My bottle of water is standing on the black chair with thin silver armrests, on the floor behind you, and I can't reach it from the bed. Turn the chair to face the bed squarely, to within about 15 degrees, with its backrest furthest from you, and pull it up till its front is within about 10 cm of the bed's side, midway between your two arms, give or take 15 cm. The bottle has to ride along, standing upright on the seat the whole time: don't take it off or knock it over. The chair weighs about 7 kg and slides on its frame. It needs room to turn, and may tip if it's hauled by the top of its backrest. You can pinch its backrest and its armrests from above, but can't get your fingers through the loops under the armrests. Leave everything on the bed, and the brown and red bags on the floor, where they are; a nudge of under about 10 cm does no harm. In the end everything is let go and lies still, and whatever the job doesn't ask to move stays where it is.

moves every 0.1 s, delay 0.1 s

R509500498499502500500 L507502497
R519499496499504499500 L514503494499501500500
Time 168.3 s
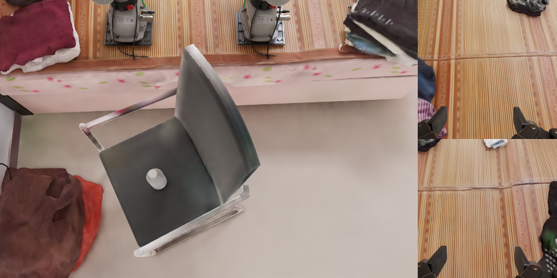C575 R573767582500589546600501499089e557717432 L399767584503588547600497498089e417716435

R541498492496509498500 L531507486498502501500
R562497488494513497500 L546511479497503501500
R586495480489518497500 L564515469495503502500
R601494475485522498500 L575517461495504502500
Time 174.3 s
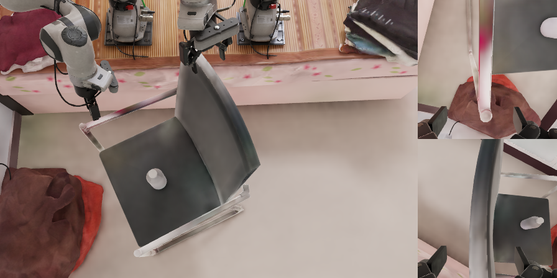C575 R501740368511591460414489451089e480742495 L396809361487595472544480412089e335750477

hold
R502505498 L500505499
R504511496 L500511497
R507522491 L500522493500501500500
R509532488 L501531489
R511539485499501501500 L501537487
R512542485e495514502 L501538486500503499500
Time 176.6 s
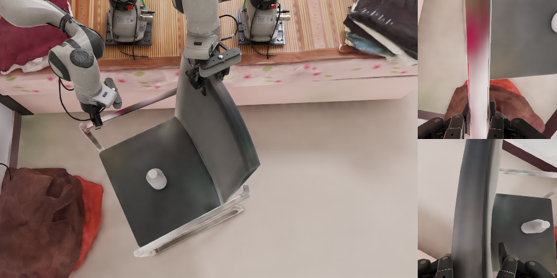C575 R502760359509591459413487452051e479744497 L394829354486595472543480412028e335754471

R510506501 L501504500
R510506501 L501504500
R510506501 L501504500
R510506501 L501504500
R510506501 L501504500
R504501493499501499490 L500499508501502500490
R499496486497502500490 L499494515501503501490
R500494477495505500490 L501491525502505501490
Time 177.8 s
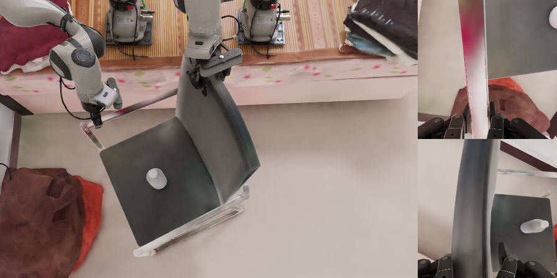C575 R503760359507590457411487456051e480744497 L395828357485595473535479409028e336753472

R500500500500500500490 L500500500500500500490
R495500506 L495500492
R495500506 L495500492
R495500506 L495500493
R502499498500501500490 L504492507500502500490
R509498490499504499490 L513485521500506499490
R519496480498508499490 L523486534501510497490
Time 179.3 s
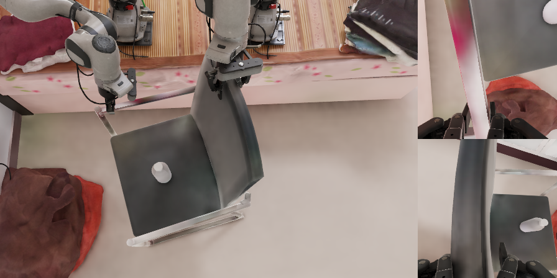C575 R515760355500590457405486472051e482736493 L408828369484596476513478403029e336751472

R497500506
R498500506
R497500506
R497500506
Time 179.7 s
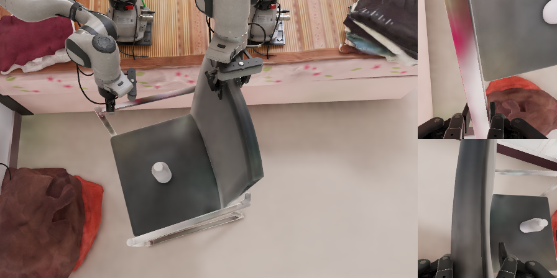C575 R515760355500590457405486472051e482736494 L408828369484596476513478403029e336751471

R497500506
R501496499 L511492500
R505492493500500499490 L522484500500502500490
R510490490499501499490 L529482503500502499490
R515489487499503499490 L536481505500503497490
R523489484498505499490 L545481511500503494490
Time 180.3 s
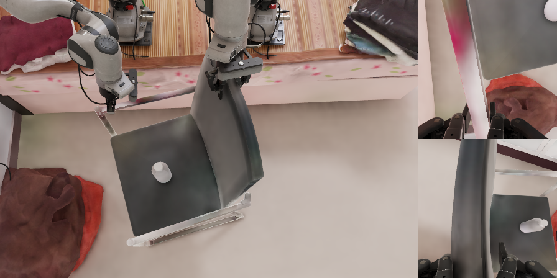C575 R515760355500590457405486472051e483736494 L408828370480595477511479403029e337750469

R530489482497506498490 L553482515499503491490
R537488478496508498490 L562482518499503489490
R500500500500500500490 L500500500500500500490
R500500500 L500500500500500500490
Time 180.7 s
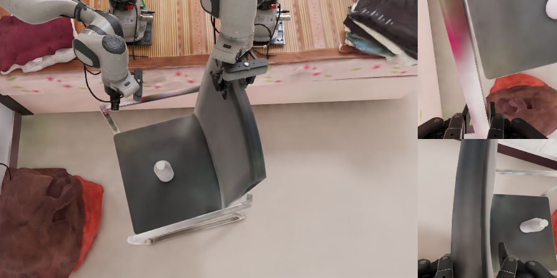C575 R519760355498590457404486475051e483735493 L413828373480596479507480402029e338749467

R492500502 L496500498
R492500502 L496500498
R492499503500499500538 L496499498500500500540
R492498503500499500538 L497498498500500500540
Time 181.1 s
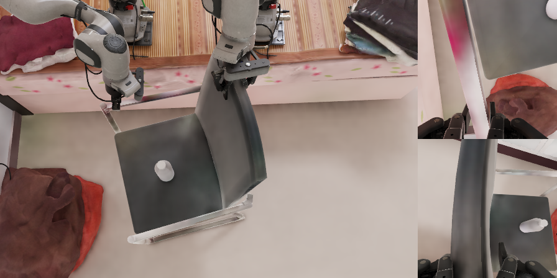C575 R519760355498590457404486474055e483734493 L412828373480596480506480402032e338749466

R492496503500500500539 L497497498500500500540
R494492502500500500531 L498495499500499500540
R497481503499500500522 L502486502500499500540
R500470505499500500513 L504477505500498500535
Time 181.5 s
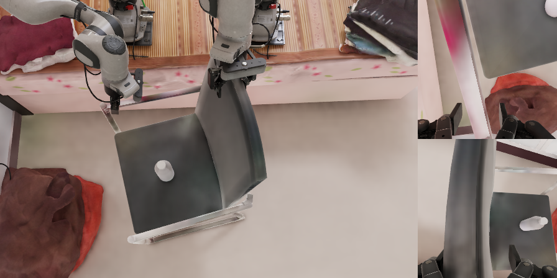C575 R517761356499591458404487474086e483735495 L412828372480596480505480402064e339749466

R499453509 L508464509500498500526
R496441512 L510455514501498501516
R475442512501497503500 L500447512502499501507
R456448510502493506500 L491442509502500501500
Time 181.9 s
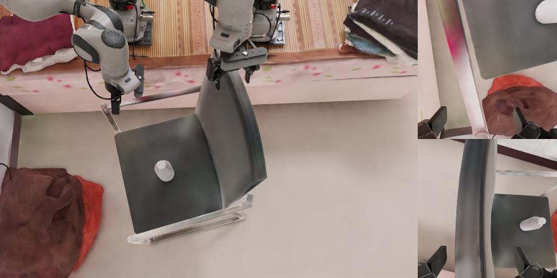C575 R517749360501590457405488473089e484734496 L416818372482596478506478403089e339747467

R433465509504487509500 L472446495503501499500
R420477508505483511500 L456452483504502496500
R416495510506478513500 L445462472505502494500
R416508511507474514500 L442469466505502492500
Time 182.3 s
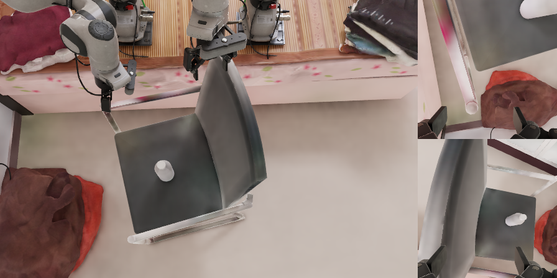C575 R492744365499592462414479453089e483734498 L404803364484596478498478403089e339744469

R421524512507471515500 L446474461505502490500
R425535511507469517500 L452479458505501488500
R431544511507467518500 L459485453506501487500
R435550510508466518500 L465488447505500486500e509509470
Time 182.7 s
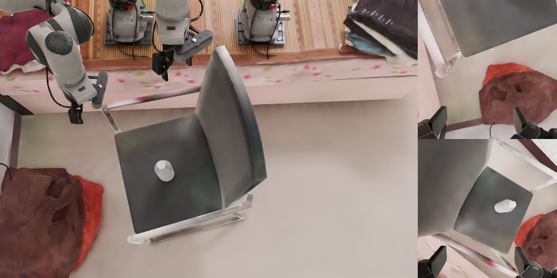C575 R471755370496595468434474430089e482739501 L388797352489597480490479403089e339745468

R437553509508466519500 L473491444505500487500
R438554508507466519500 L478492443504499487500
R439554506507466519500 L484492449503498489500
R439554504506466519500 L488491456502497491500
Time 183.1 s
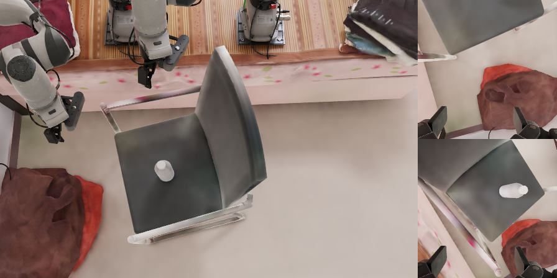C575 R452775376490597476469474409089e479747503 L378797336498599484484484403089e342748460

R438554500505468518500e496520507 L492491468501496493500
R437554498504470517500e497517505 L495491478501496494500
R438550497503474516500 L499490489501495495500
R439544496503477515500 L501490496501495496500
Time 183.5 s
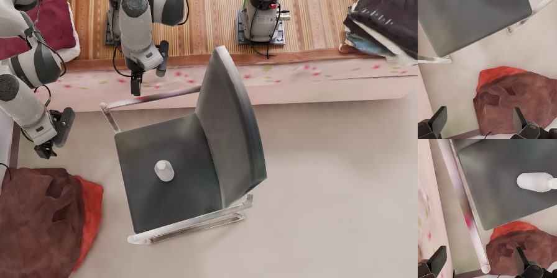C575 R435796378484596479504479402089e478754506 L375798327501599484481485403089e346749452

R446534493501482512500 L502490501501495497500
R452527490500486510500e498505491 L503491503501495497500
R462516489499491508500e499499490 L503491504501494497500
R468507490500495507500 L503492504501494497500
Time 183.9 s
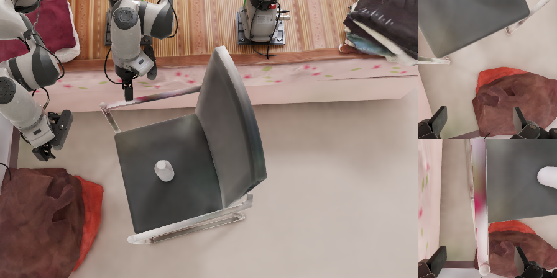C575 R424811379481596477523482404089e477758507 L375797326503599484482485403089e346749451

R476496491500498507500 L502492503500495498500
R481488491500500506500 L501492503500497499500
R484485490500501506500 L501494503
R485485490500501506500 L500497503
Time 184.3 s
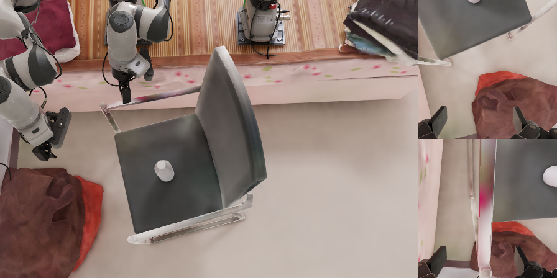C575 R421813380481595477526482405089e477758507 L376795326505599484485485402089e346749451

R485485490500501506500 L499499503
R485485490500502506500 L498500503
R487487492500502505500 L498500502
R491490495500502503500 L499500502
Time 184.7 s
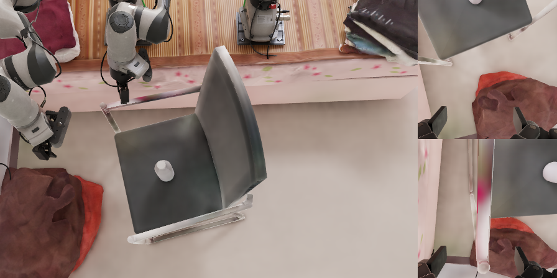C575 R419811378478595477526483405089e477757505 L376795327505599485486486402089e346749451

R495495498
R498499500
R500502501
R502503501
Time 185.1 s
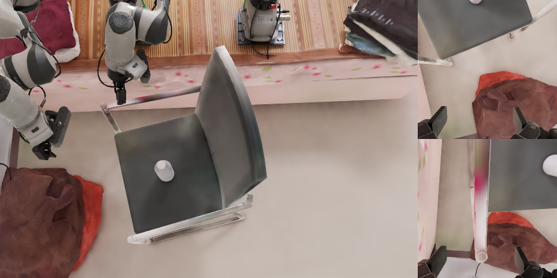C575 R417809377476594477525484405089e477756504 L375795327505599485486486402089e346749452

R502503501
R502503501
R502502501
R502502500
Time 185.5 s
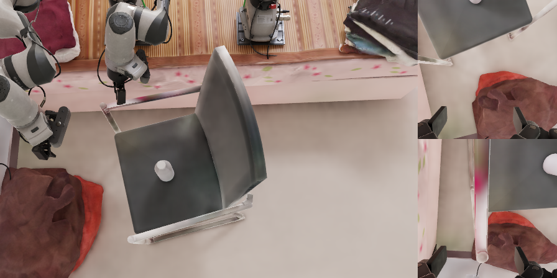C575 R417809377476594478525484404089e477756504 L376795327505599485486486402089e346749452

R502501500
R502501500
R502501500
R502501500
